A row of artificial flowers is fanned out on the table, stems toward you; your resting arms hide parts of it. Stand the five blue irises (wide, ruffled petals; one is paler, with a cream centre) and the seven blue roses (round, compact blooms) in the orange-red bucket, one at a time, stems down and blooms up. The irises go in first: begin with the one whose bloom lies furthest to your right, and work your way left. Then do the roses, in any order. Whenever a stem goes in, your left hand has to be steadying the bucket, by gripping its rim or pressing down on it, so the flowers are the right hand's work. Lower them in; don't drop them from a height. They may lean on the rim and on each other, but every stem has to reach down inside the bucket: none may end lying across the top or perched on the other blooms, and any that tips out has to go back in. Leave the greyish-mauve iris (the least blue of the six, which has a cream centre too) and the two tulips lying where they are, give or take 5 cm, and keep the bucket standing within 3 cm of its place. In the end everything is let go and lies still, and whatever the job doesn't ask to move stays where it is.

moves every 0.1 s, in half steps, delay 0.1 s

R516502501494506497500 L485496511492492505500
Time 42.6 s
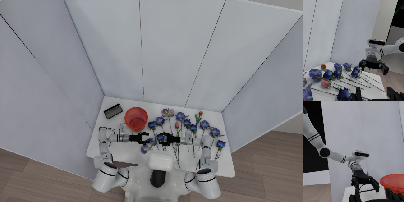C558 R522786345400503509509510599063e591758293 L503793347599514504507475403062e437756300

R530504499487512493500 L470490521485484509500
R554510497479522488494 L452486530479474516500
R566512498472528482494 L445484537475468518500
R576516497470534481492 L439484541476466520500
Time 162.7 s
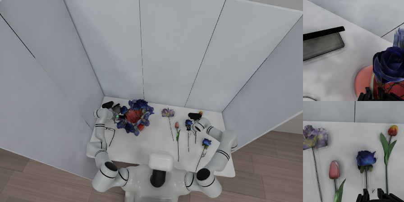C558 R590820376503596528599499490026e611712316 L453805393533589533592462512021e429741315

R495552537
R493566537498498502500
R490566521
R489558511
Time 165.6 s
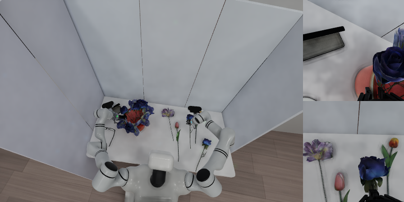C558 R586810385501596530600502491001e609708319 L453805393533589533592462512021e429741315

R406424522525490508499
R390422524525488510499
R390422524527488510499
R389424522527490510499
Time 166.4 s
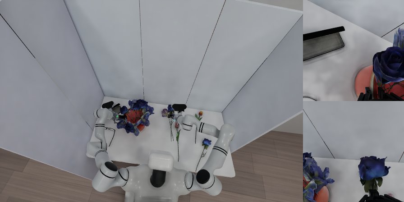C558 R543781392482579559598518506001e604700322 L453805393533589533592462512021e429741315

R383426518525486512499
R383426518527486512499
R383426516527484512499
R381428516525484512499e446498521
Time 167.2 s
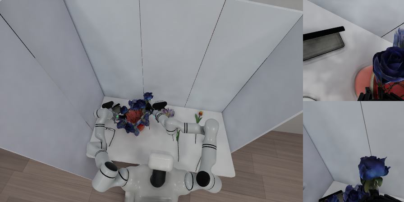C558 R497751400458548577591526534001e583702330 L453805393533589533592462512021e429741315

R375434521533478507499
R373454521536476503499
R371468521540474501499
R381508514538476495499
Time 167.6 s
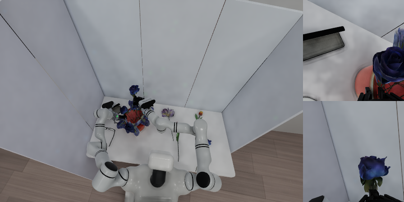C558 R473738407445526579583518552001e570708331 L453805393533589533592462512021e429741315

R390534510537480491499
R419560497527486492499
R446574485517488492499
R488584479501492488499e489526489
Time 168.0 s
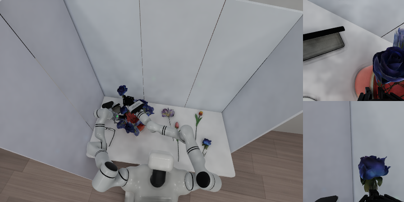C558 R455744410437510577577501564001e556722327 L453805393533589533592462512021e429741315

R514592471486494481499e515488509
R530580479482496479499
R535578485482496479499
R530580479482494479499
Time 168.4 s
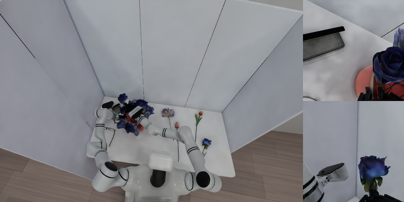C558 R457763404435525572574497568001e557723327 L453805393533589533592462512021e429741315

R528580477482494479499
R527574482484496481499
R525568482486496481499
R521556484489496485499
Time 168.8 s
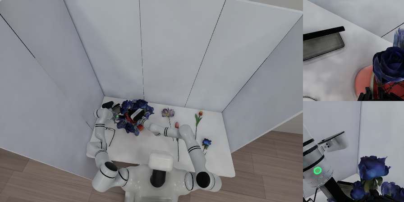C558 R462780399437543565570495571001e558719329 L453805393533589533592462512021e429741315

R515544489491496489499e500500500
R513534491491498491499e502506500
R511534489489500493499
R505520494494500497499
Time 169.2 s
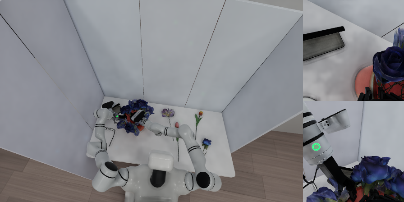C558 R466789397440552561568493573001e558718329 L453805393533589533592462512021e429741315

R500504498
hold
hold
R500500498500500500529
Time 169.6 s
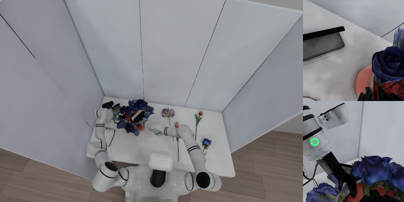C558 R466791396441554560568494573001e557717329 L453805393533589533592462512021e429741315

R500500498500500500529
R502498498500500500522
R504496500502500500506e516516499
R521482484e545510506
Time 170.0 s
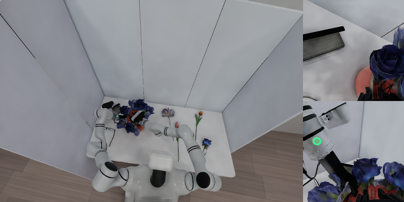C558 R466790395440554560567493574028e558717329 L453805393533589533592462512021e429741315

R541476468
R546456472
R549444482502502500500
R555428483
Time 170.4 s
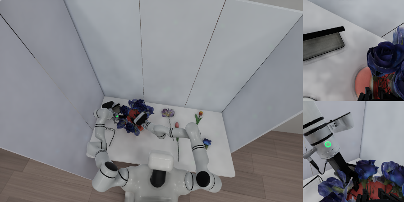C558 R471784388440554559567493574029e568715330 L453805393533589533592462512021e429741315

R569420486498504498500e571432504
R597436487490514497500
R617458480480522498500
R632488476476530496500
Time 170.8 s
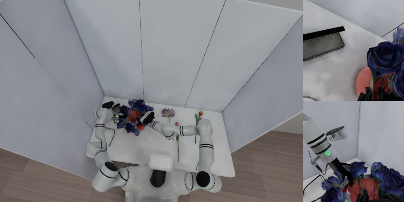C558 R486772382443558558570497572029e582702331 L453805393533589533592462512021e429741315

R634502476473532494500
R632520472471532494500
R632526472472534496500e567474468
R632536468472534496500e565484464
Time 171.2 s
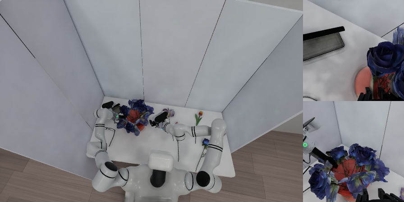C558 R511773375457571556583508555029e595692326 L453805393533589533592462512021e429741315

R630538467472534496500
R627542465472534496496
R625544465470534497500
R623546463470532497500
